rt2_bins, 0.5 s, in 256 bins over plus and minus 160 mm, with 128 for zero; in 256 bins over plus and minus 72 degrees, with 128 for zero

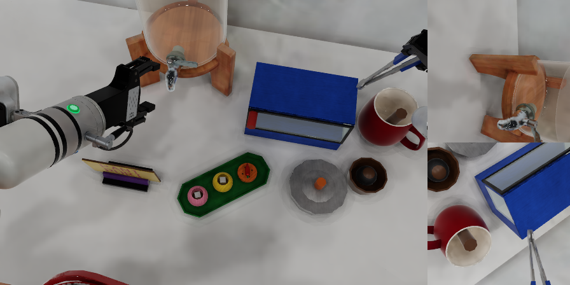R 498 -273 243, 62 12 -77, 40 80 45, 26. L 417 108 212, 71 -33 -62, 63 -10 77, 59. Camera 115 -27 754, 39 5 -92, 12 -99 0

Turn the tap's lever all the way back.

0 139 107 106 84 137 164 171 128 128 128 128 128 128 0
